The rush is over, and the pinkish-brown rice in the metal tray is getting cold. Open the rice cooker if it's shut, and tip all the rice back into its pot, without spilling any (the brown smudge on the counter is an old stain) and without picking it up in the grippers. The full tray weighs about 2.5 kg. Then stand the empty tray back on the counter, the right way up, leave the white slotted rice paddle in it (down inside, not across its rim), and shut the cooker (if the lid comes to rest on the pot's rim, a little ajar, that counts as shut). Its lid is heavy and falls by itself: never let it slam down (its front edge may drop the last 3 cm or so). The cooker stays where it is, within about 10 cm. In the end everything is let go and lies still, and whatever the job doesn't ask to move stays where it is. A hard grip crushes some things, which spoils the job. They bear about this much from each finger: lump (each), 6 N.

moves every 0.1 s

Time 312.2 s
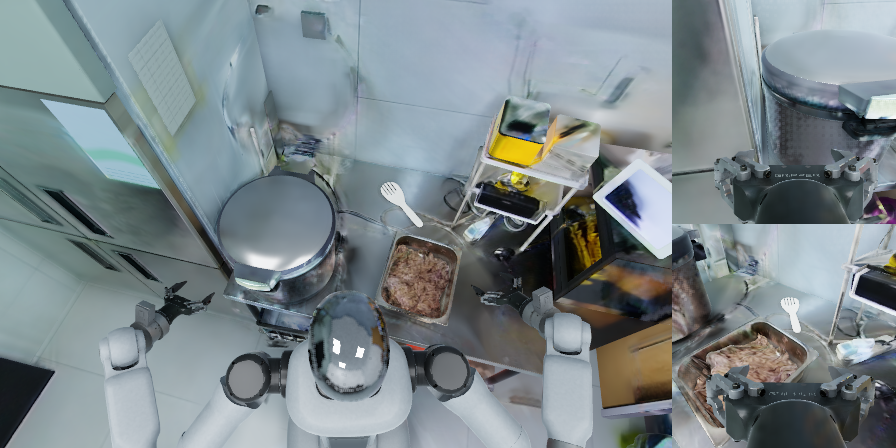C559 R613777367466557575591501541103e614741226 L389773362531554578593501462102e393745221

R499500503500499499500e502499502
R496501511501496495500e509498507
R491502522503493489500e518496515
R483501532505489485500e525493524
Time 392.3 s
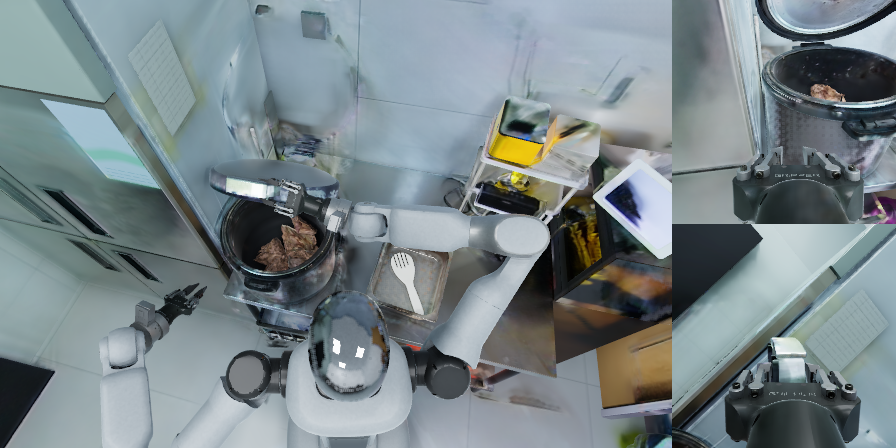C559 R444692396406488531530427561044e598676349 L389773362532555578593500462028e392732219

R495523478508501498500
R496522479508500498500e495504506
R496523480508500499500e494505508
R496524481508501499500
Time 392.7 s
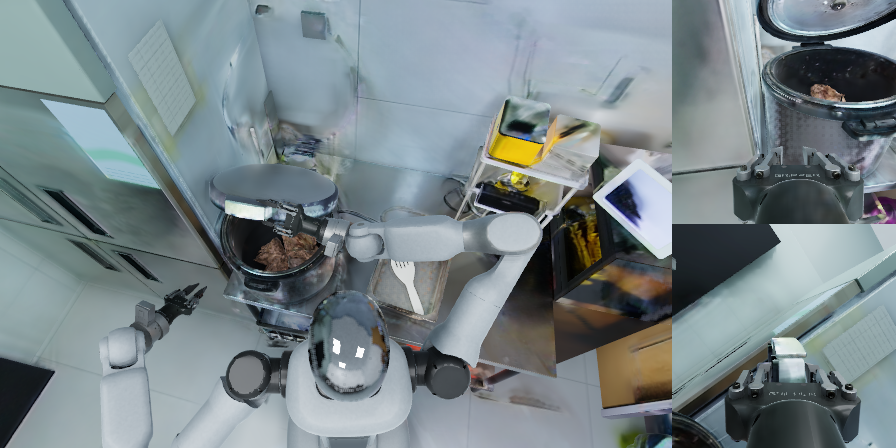C559 R442702387405487530527419551043e595677351 L389773362532555578593500462028e392732219

R496523482507501499500
R496524483507500498500
R496526482508500498500
R496526483508500499500
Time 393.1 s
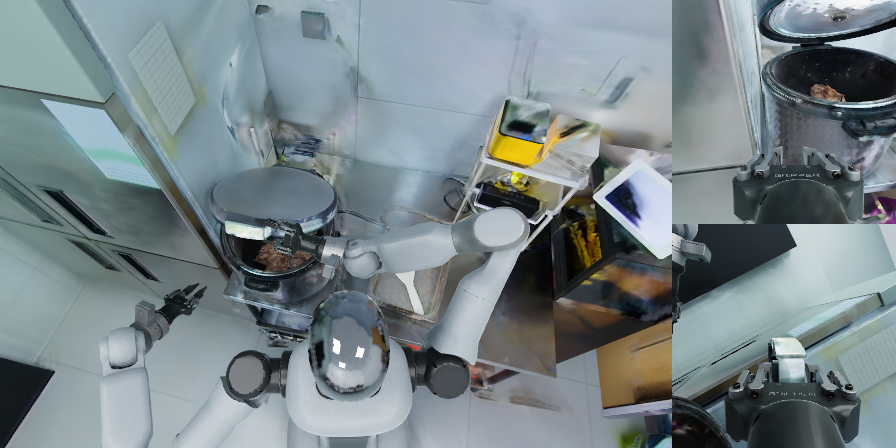C559 R440713379405487528524412541043e590678355 L389773362532555578593500462028e392732219

R497527484508500499500
R497528485508500498500
R497528486507500498500e487516516
R497528487508500499500e487521518
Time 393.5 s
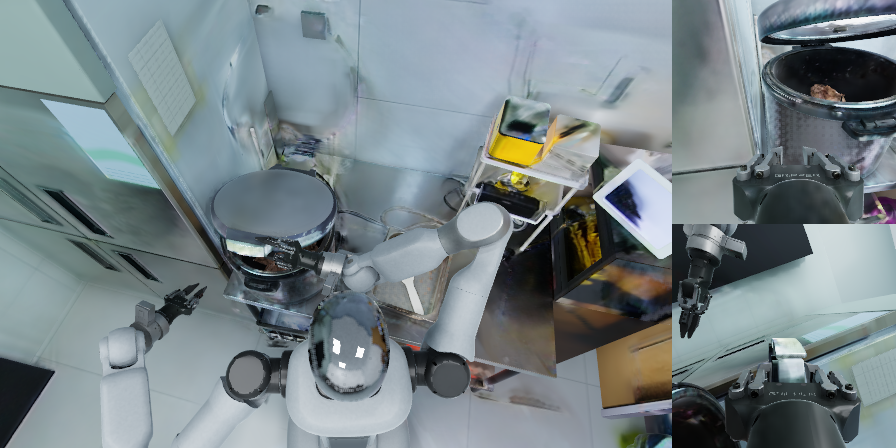C559 R439725372404487526521407530043e583682361 L389773362532555578593500462028e392732219

R497530487508501499500
R497529488507501499500
R497529489508500499500
R497530490508500499500e491532517
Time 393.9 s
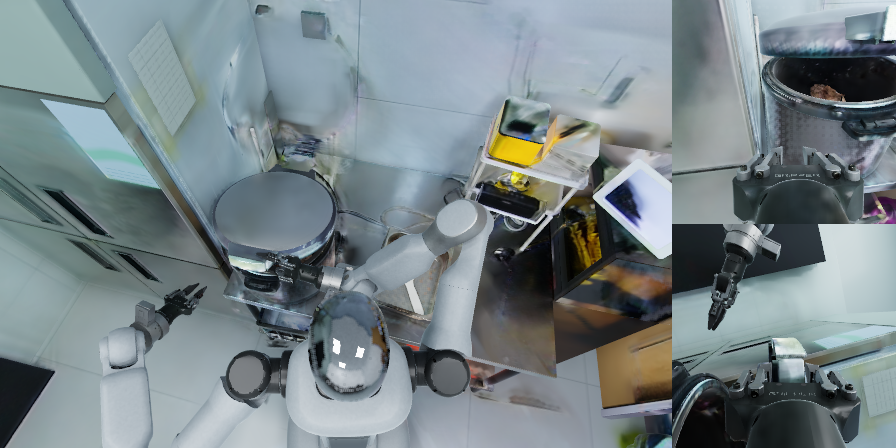C559 R438738367404486524518403518043e575689367 L389773362532555578593500462028e392732219

R498529491508500498500e496536516
R498529493507500499500
R498529493508500499500
R498527494507500499500
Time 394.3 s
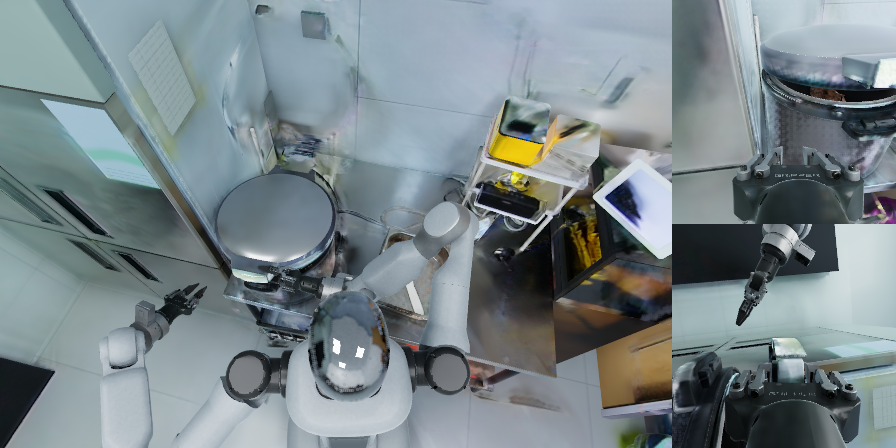C559 R437751364404487523515401507042e571701372 L389773362532555578593500462028e392732219

R499516496505500500500e503527506
R499512497504500500500e509528505
R499509498503500501504
R499508498503500501500
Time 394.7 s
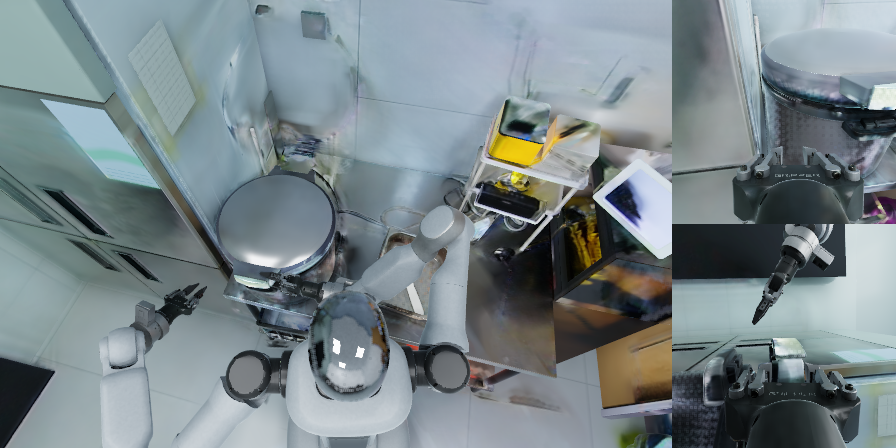C559 R437759363403487522513401502042e572709374 L389773362532555578593500462028e392732219

R499506499503500501500e504517502
R499504499e507518501
R499501499502500502500
R499499499
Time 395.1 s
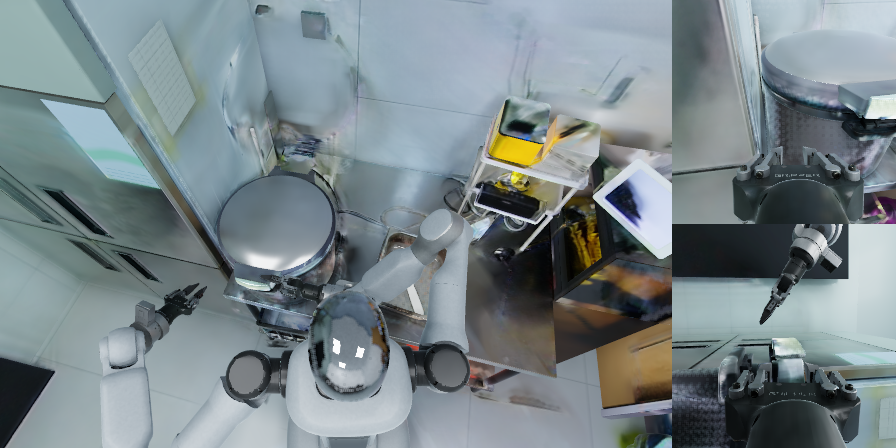C559 R437762362403487522513401499042e572714375 L389773362532555578593500462028e392732219

R499500499502500501500
R499502499e507512500
R499503499502500500500e508514500
R499505499
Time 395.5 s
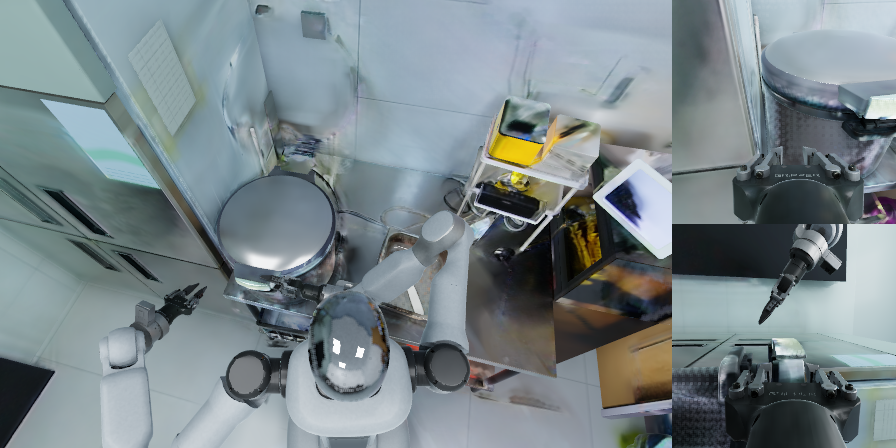C559 R437762362403485521514401496043e574717375 L389773362532555578593500462028e392732219

R499505499
R499504499
R499504499
R499505499
R499505499
R499504499
R499504499
R499505499
R499505499
R499504499
R499504499
R499505499
R499505499
R499504499500500499521
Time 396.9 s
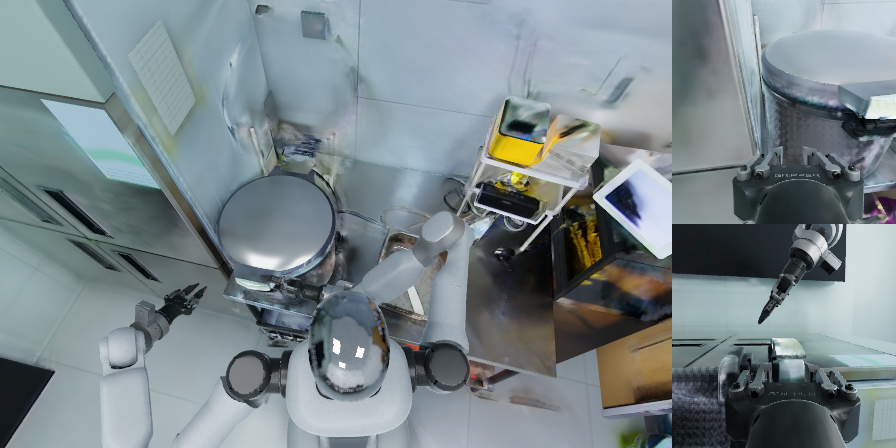C559 R437762362403485521515401496045e574718375 L389773362532555578593500462028e392732219

R499504499500500499521
R499503499500500499516
R500501500500500500505
hold
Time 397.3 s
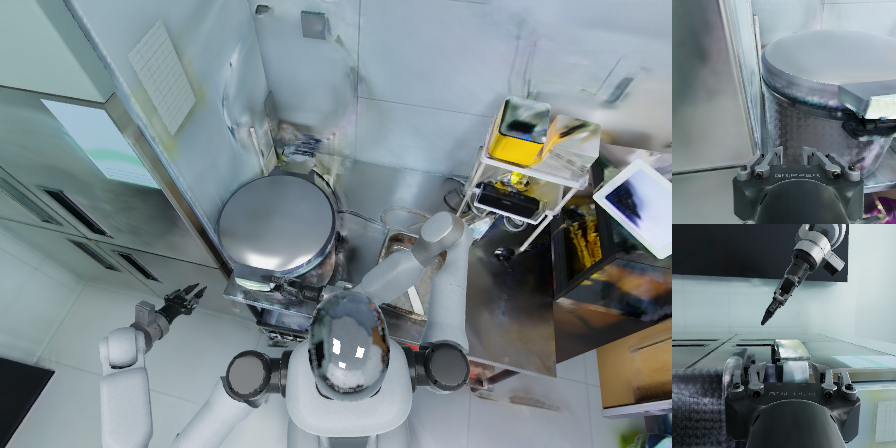C559 R436763362403486521514401496062e574718375 L389773362532555578593500462028e392732219

hold
hold
R510501498
R521502495
R528505494
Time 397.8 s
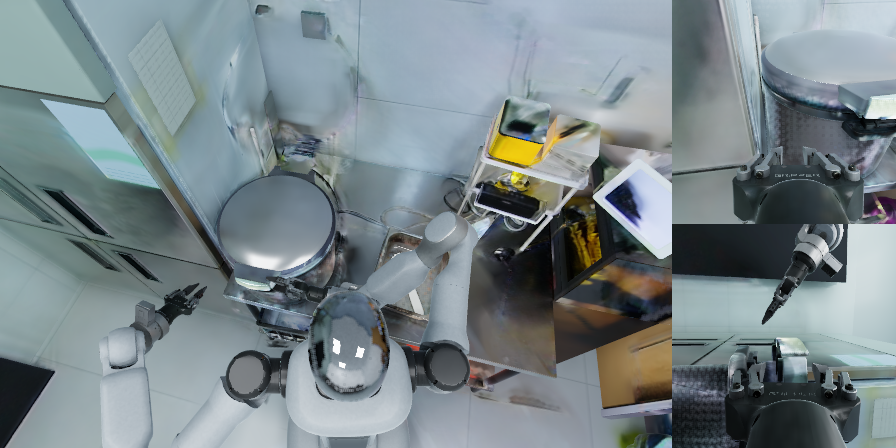C559 R442764361403485521514401496063e577718374 L389773362532555578593500462028e392732219

R527504493
R524504494e523500492
R519502495e520500493
R511502498
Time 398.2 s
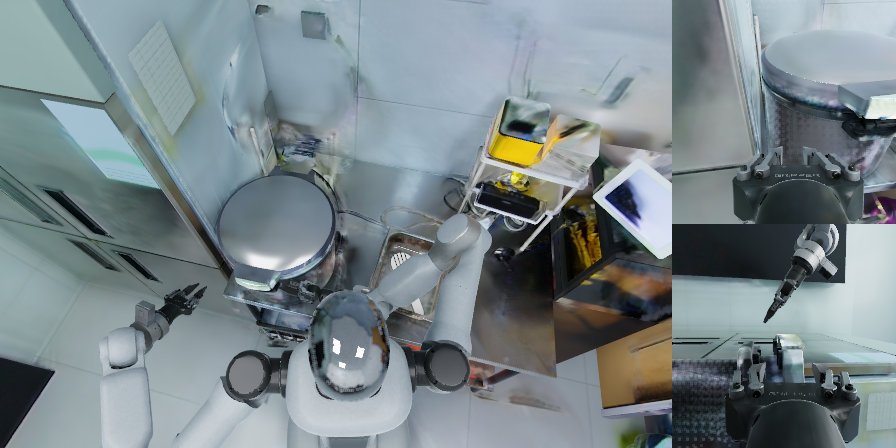C559 R450765359403486521514401496063e585718372 L389773362532555578593500462028e392732219

R509502497
R510501497
R510501498
R508500498
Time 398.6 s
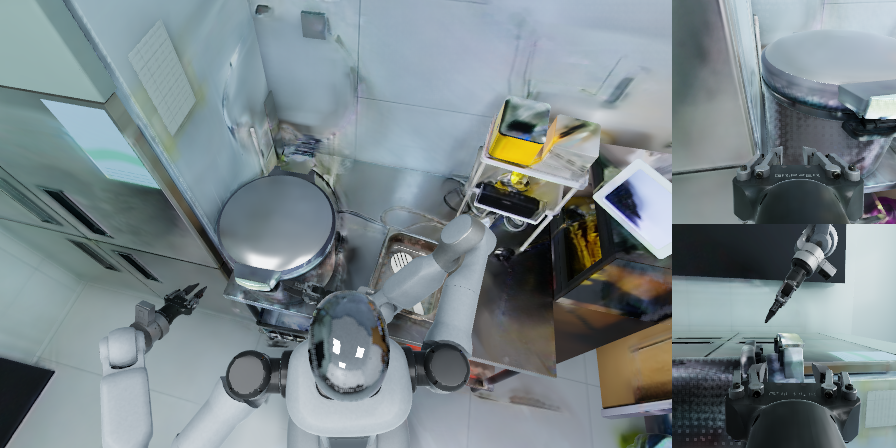C559 R454766358403486521514401496063e587717371 L389773362532555578593500462028e392732219

R506500498
R505500498
R505500498
R505500498
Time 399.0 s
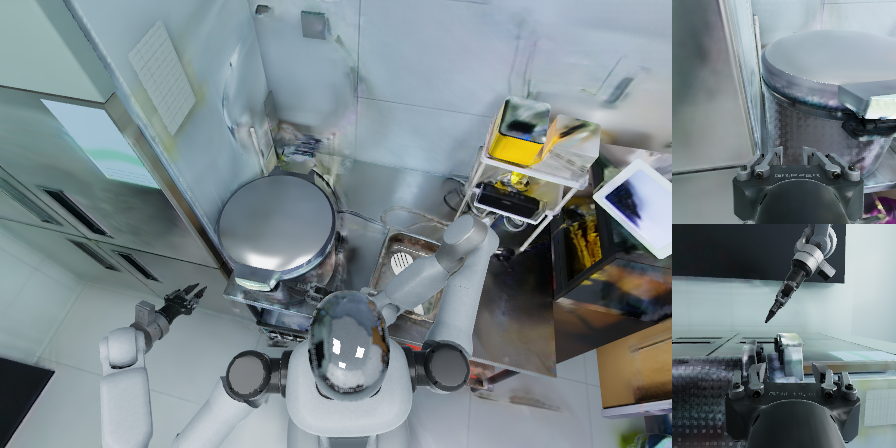C559 R456766357403486521514401496063e589717370 L389773362532555578593500462028e392732219

R505500499
R504499499
R502499499
hold
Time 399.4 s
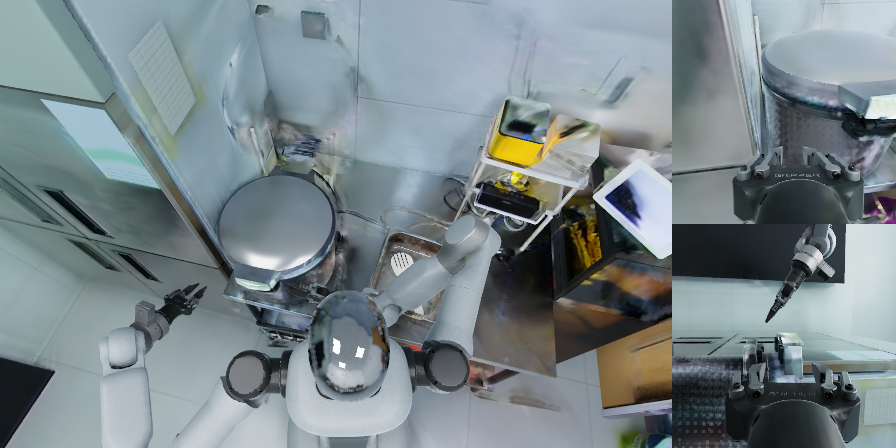C559 R457766357403486521514401496063e590717370 L389773362532555578593500462028e392732219

hold
hold
hold
hold
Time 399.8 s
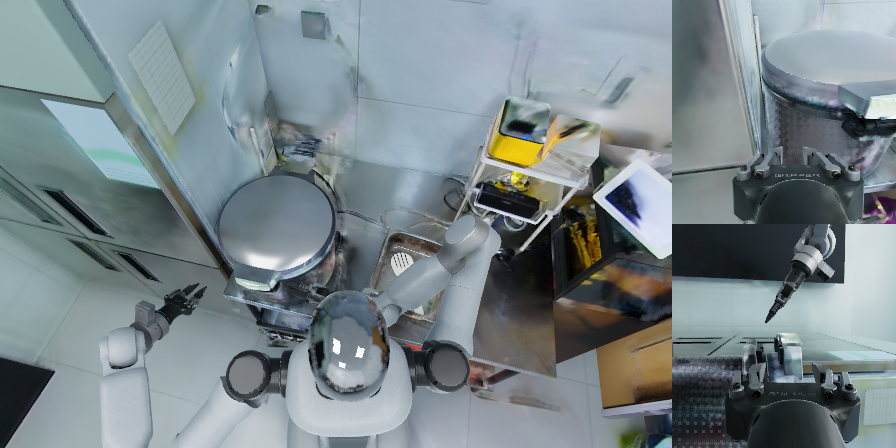C559 R457766357403486521514401496063e590717370 L389773362532555578593500462028e392732219

hold
hold
hold
hold
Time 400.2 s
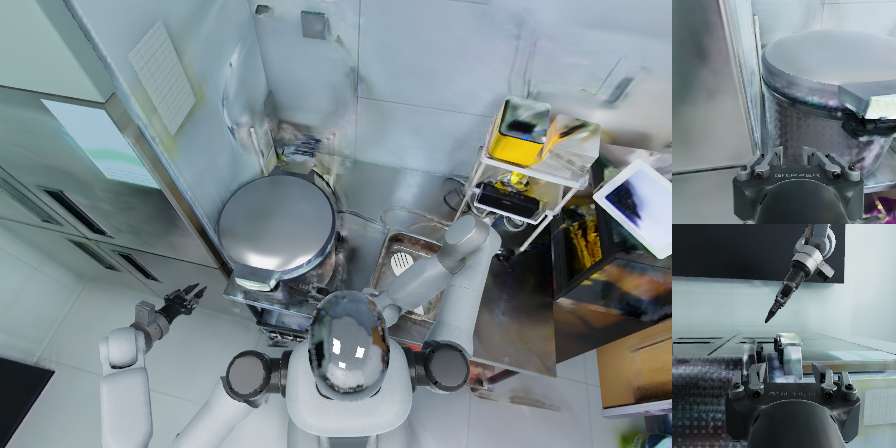C559 R457766357403486521514401496063e590716370 L389773362532555578593500462028e392732219

hold
hold
hold
hold
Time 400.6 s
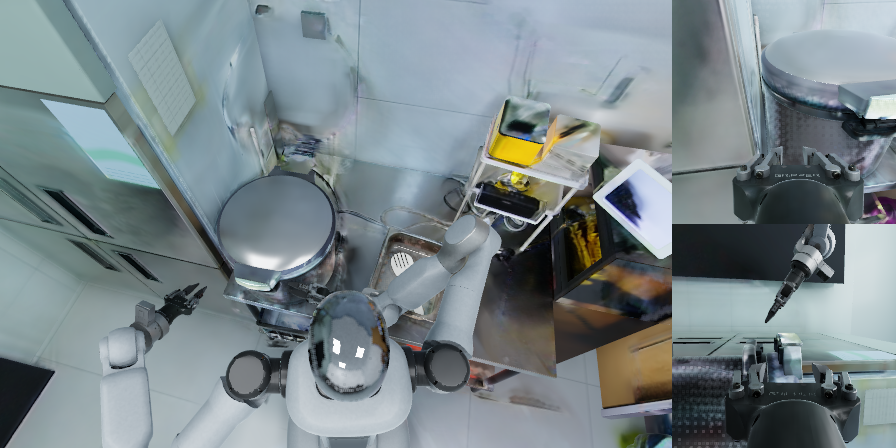C559 R457766357403486521514401496063e590716370 L389773362532555578593500462028e392732219

done
